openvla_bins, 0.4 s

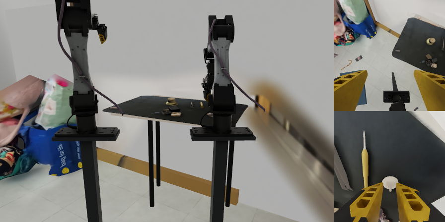R 226 -50 1247, 1 96 27, 100 -3 8, 25. L -322 -293 1038, 0 71 71, 100 -1 1, 94. Camera 312, 0 -96 -27

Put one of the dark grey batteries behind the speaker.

117 89 112 149 104 117 69 128 128 128 128 128 128 255
